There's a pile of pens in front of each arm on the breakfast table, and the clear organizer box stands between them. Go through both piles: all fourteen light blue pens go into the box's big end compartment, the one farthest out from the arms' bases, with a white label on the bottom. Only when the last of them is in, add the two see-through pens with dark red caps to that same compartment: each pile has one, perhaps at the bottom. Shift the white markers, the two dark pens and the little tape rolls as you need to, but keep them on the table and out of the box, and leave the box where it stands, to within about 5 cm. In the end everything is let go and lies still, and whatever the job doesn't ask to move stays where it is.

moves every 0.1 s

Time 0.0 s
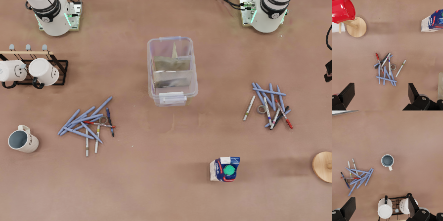C570 R352639325500600495401501514089e359599443 L616654327499600498400499497088e623598447

R502500500500497500460 L500505505500500500460
R505500501500494500460 L501509510500500500460
R515500502500480500460 L502529532500501499460
R525501503501467500460 L503546552500501499460
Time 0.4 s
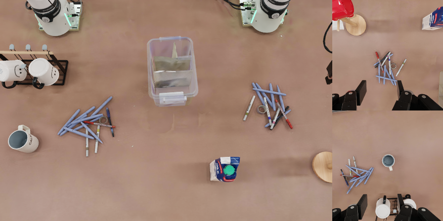C570 R353639325501600495400501503052e360599443 L616659329499600500400499497050e623597449

R535511505501456501471 L504563577499502499471
R541521506501449500478 L505573595499503499480
R543543508501445500493 L506578605498503499495
R543560508501444500500 L506580608498504499500
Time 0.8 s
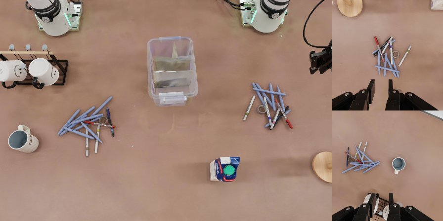C570 R365647325501600498412500453026e361599443 L617681351499600503400499497026e624596468

R543573511500444500500 L506581603497504499500
R543579515500443500500 L505580596497505499500
R542579517499443500500 L504580573496504499500
R540577518499443500500 L503579552496504500500
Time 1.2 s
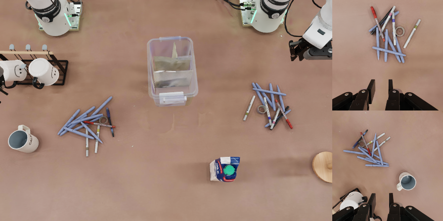C570 R379672325502600501454501411026e363599444 L618706377500600503400500499026e624598487

R539575518499443500500 L502569529496503500500
R539574516499444500500 L502561514497503500500
R539575513498444501500 L501539504498503499500
R539577510498443501500 L501523499
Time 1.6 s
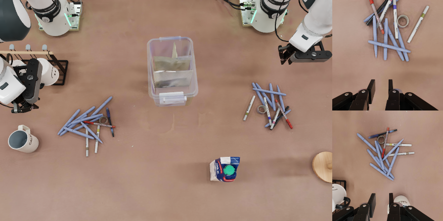C570 R391696329502600501511501401026e366599443 L619724383499600500400499499026e624599487

R538579506498443501500 L501510497
R537579504499444502500 L501503496
R530567501499452502500 L501500496
R525555500499460502500 L501499496
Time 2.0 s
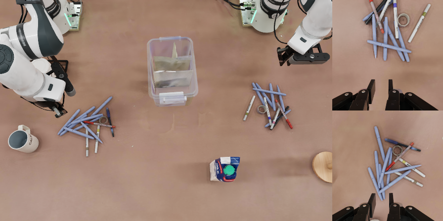C570 R403719332501600502561500421026e369602436 L619726383499600501400499499026e624598485

R515533497498474502500 L501499497
R507515496498485501500 L501499497
R501503496498492501500 L501499498
R499497497498496501500
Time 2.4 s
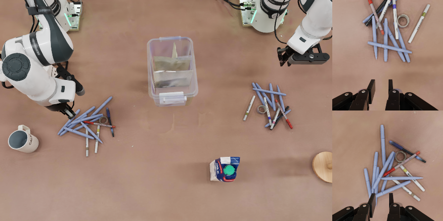C570 R406726332501600502573500432026e371604432 L619726382500600500400500502026e624598485

R498496497498497501500
R498496497498498501500
R498496498
R499496499
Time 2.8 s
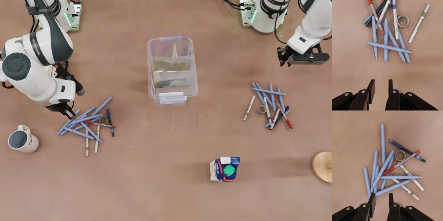C570 R406726331500600500574500433026e371604432 L619725382500600500400500502026e624598485

R499497500
R499497501
R500497501
R500497501
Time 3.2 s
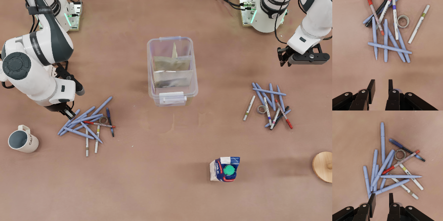C570 R406726331500600500575500433026e371604432 L619725382500600499400500502026e624598485

R499498502
R499499502
R499500502
R499501502
R499501502
R499501502
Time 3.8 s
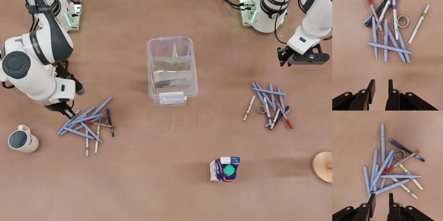C570 R406725331500600500575500433026e370604433 L619725382500600500400500502026e624598485

hold
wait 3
R502500503
R505500506499500501500
R516500519496500504500
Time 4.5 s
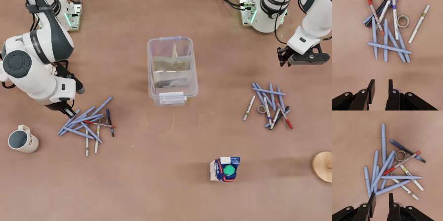C570 R406725332499600500575500434026e371603434 L619725382500600500400500502026e624598485

R526500531493500506500
R538503544490501508500
R545506553488501509500
R546519557488501510500
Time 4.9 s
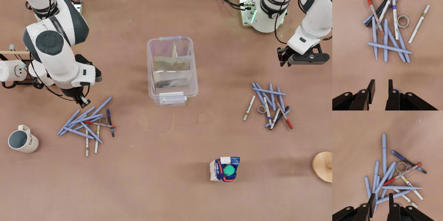C570 R417727344489599490576502435026e373601440 L619725382500600500400500502026e624598485

R545531557487501509500
R541544551488501508500
R538552546490501507500
R529556530493501504500
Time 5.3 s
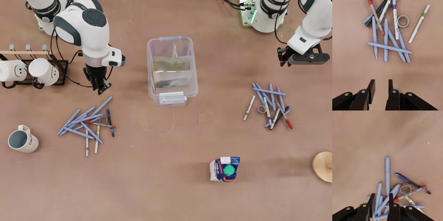C570 R428737361479595477576501435026e377601443 L619725382500600500400500502026e624598485

R523561516497501501500
R515559503
R510555495
R508540492
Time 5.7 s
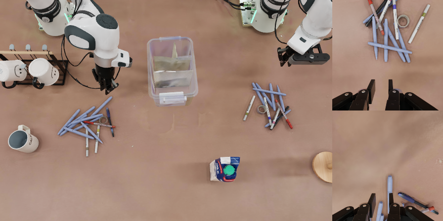C570 R430752366478594476576501435026e382605436 L619725382500600500400500502026e624598485

R509527490
R511515491
R511509491
R510508492
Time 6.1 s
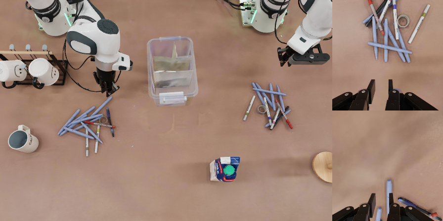C570 R431755365478595476576501435026e383607433 L619725382500600500400500502026e624598485

R509508493
R508511493
R506514494
R503519494
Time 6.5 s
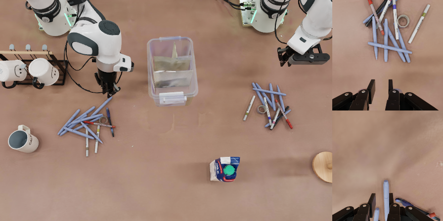C570 R432756364478595476576500435026e384607432 L619725382500600500400500502026e624598485

R500522493
R500520493
R500518494
R502512495
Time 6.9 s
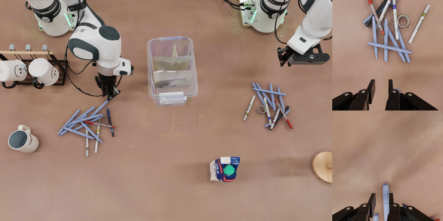C570 R431761363478595476576501435026e386610428 L619725382500600500400500502026e624598485

R503508496
R504504497
R504503498
R503503498
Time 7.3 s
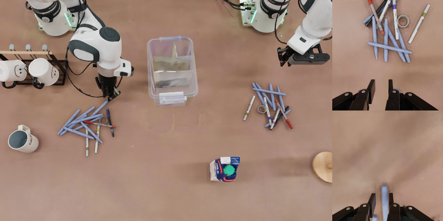C570 R431762363478595476576501434026e386610427 L619725382500600500400500502026e624598485

R502503498
R502503498
R501503499
R501502499
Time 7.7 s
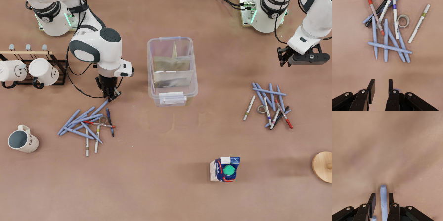C570 R431762362479595476575500434026e387611427 L619725382500600500400500502026e624598485

hold
hold
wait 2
R500501501
R500503501
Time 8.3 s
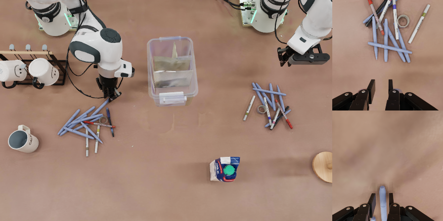C570 R432763362479595476575500434026e387611427 L619725382500600500400500502026e624598485

R500506501
R499508501
R499510500
R500510500
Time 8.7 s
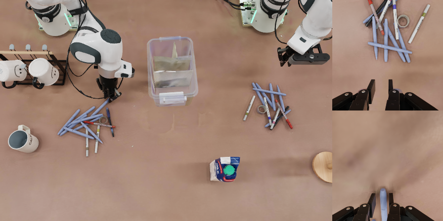C570 R431764362479595476575500434026e388612426 L619725382500600500400500502026e624598485

R501510499
R501510499
R500500500
R500500500
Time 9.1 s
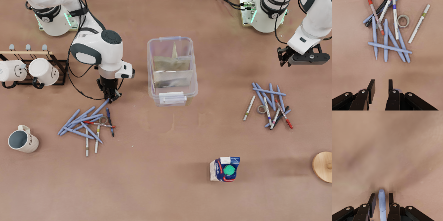C570 R432765362479594475575500434026e388612425 L619725382500600500400500502026e624598485

hold
hold
R500500501500500500474 L499503499499500500500
R499501501500500500474 L499506498498500501500
R499501501500500500474 L499520493493500501500
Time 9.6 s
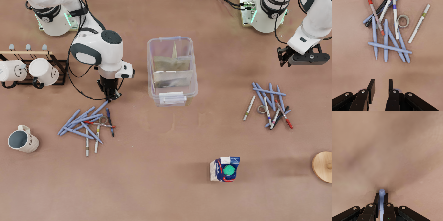C570 R432765362479594475575500434009e388612425 L619725381500600499400500502026e624598484

R499501501500500500490 L498534488488501501500
R499500501500500500492 L498550489486501501500
R499500501501500500492 L499560493488501500500
R499495501501500500492 L500565497492501500500
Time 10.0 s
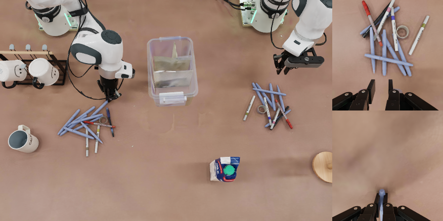C570 R432765362479594475575500434008e388612425 L618736377499599485400500503026e624596476

R499490501 L500565499496500500500
R502484503504500497492 L501562500
R504477506508500494492 L500558500
R506462509512499491492 L499544500
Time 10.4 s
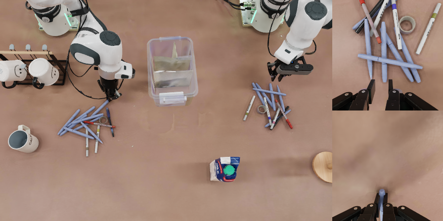C570 R433764362481596480575501434008e386611426 L619753378500599483400501505026e623596454

R506448510513499488492 L497529498501497501500
R505429508509500491492 L497515495500497501500
R501416508505502495492 L495506495498497501500
R516406510503514497492 L496502496498498501500
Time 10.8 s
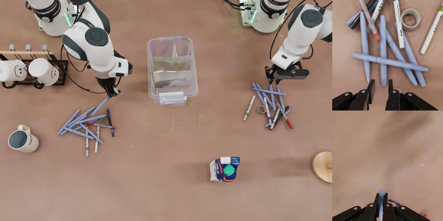C570 R437747362491599490572500431008e380606432 L619758377501599484400501504026e626598444

R534402512503525497492 L497501499498498502500
R558404510504537496492 L495504500
R574408507505546494492 L494506500499498502500
R579430505506547492492 L493512499
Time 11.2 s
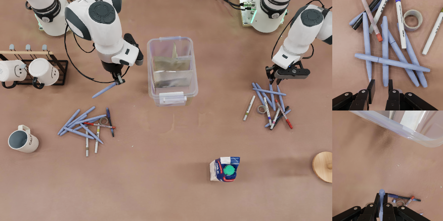C570 R453719363494600494542497409008e379602442 L620758378501599483400502504026e627599442

R577450503506545492492 L493517496
R556476502506532494492 L492518495
R539494502506521496492 L492518495501499503500
R522502503506511497492 L492514497501500503500
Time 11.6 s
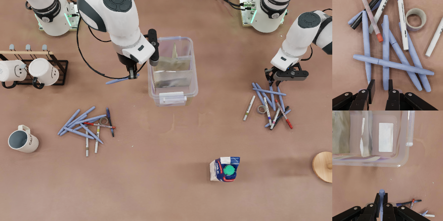C570 R469710362499600496510496401008e382604438 L620762377502598483400503503026e629601437

R511502504505506499492 L492509499501500503500
R507498506504503499492 L493505500
R505494506503501499492 L492501501
R504493507503501499492 L492500501499499503500
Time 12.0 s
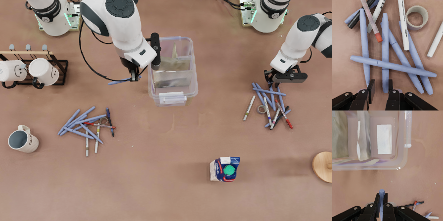C570 R470711362499600498507498400008e383605436 L620763376502599484400502503026e629602434

R504493507503501499492 L492500501499499503500
R503494507 L494501501
R502496505 L496501501
R501497504 L497502501
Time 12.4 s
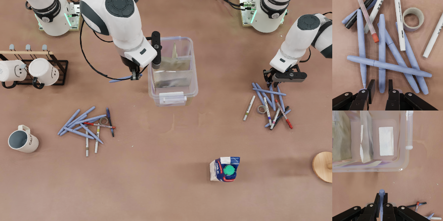C570 R471710363500600500505500400008e384605436 L619763376500598483400500502026e628602433

R500499502 L499501501
hold
hold
L500502499
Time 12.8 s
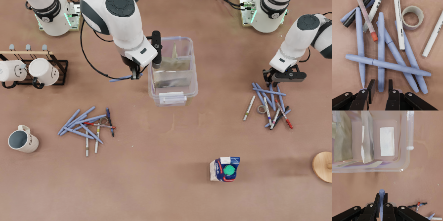C570 R471710363500600500505500400008e384605436 L618763377499599483400500502026e628602433

L500504499
L500506499
L499509498
L499510498
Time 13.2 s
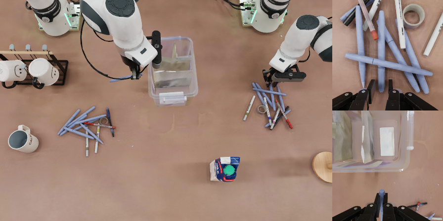C570 R471710363500600500505500400008e384605436 L619765377499598483400500502026e628603431

L499511497
L499511497
L499511496
L500512497
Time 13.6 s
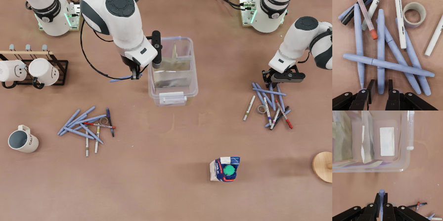C570 R471710363500600500506500400008e384605436 L618766377499598482400500502026e627605427

L500500500
L500500500500500500500
hold
hold
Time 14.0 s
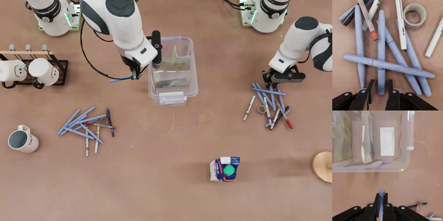C570 R471710363500600500506500400008e384605436 L619766377499598481400500502026e627605427

hold
hold
R504500500 L499500501500500500474
R508500501 L499500501500500500474
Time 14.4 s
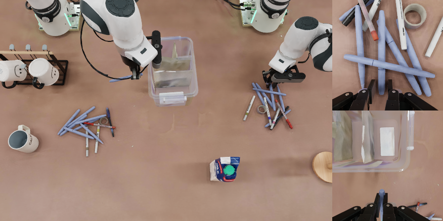C570 R471710363500600500506500400008e384605436 L619766377499598481400500502017e627605427

R530500502 L499501501500500500475
R551500503 L499501502500500500491
R574501503 L499501502500500500491
R588505500 L499500502500500500491
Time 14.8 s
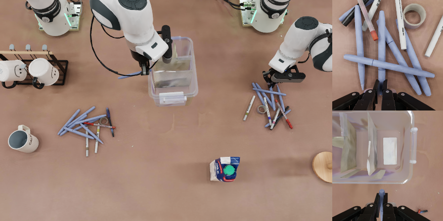C570 R483707367501600500508500400009e388608434 L619766377499598481400500503009e627605427

R593509495500503499492 L499495501
R593512491500503497492 L500490501
R576512488500503491492 L500487506502500499491
R559511487500503487492 L501485513
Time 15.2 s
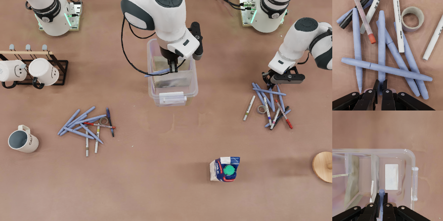C570 R507708368507600501508501400009e399618426 L617766375499598482400499502009e627605428

R536510487500504483492 L504482531506501499491e503477557
R520508491501504479492 L506478546508501498491
R507515495501502477492 L507475559511501498491e499472585
R496524499501501478492 L508474568515501497491e522475592
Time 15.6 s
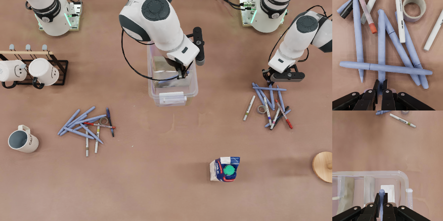C570 R516712364529596503506501400009e397619423 L619765381501599489400501502009e627601436

R490520503500501485492 L504475561511501500491e540482584
R487527506500501487492 L496472560510501503491e581494593
R489532508499501486492 L488471559510501505491e631518604
R489539507499501487492 L484458553509501506491e679559632
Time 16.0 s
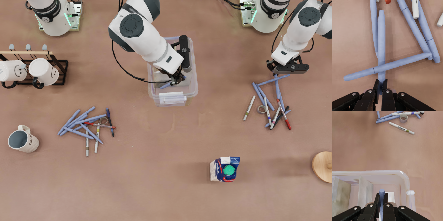C570 R513720364543590503505501400009e392617421 L625759391508600496400508503009e634598452

R487546506499501490492 L480444547508500508491e698598646
R489546505500500494492 L463425534506506510491e687611637
R495545504500500496492 L449408522503513512491e665617615
R501535502501500496492 L426401503501528513491e635605562
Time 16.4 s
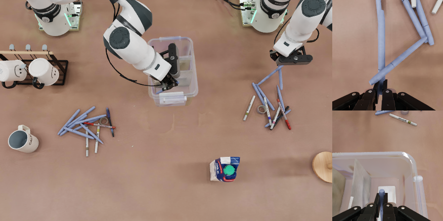C570 R507734365547588502505500400009e389619417 L623745397510599502401510507009e664608474

R505526502501500496492 L412400487498542513491e599581508
R507515501501500497492 L404422475498551512491
R508507501 L407452470500554508491
R508502501500501497514 L413480469502555503491
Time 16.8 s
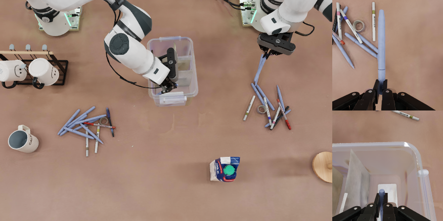C570 R506738365548588503505500400009e390621415 L596722389497600493414501552009e685625469

R508500501500501497513 L417495466502555500491
R508501501500501497513 L418502461502555500491
R506502501 L420503458501554500491e435468415
R504497501 L425502458501551501491e435476427
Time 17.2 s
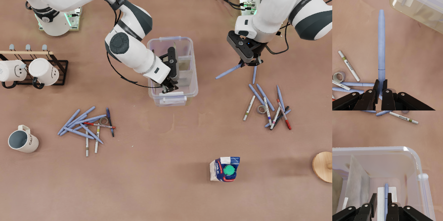C570 R508738365549587502505500400022e390621415 L571722378492600496455501589009e674619441

R502491500 L430500460501548501491
R499469499 L448499470501536501491
R496450498 L463498480502525501491
R475446493500499502500 L480498492503515502491
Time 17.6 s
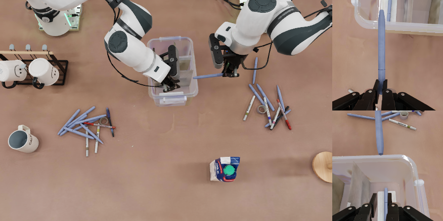C570 R510732364552585502504500400022e387620415 L555722368492600496488503599009e660616426

R453449490500498504500 L492499499504509502491
R426466484499493507500 L498500503504505502491
R407482482498489510500 L499500505505503502491
R397494482498484513505 L498500506505503502491
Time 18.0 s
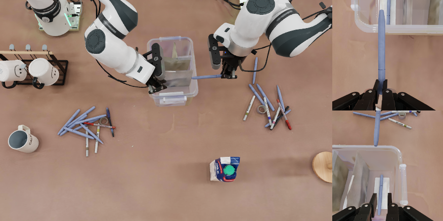C570 R492722357549587506512500401022e378613420 L555722367492600496492503600009e659616425

R395498484497481515505 L498500506504503502491
R398497485497479516500 L498500504503503502491
R400495485495478516500 L499499503502502501491
R400495483494477517500 L499499502
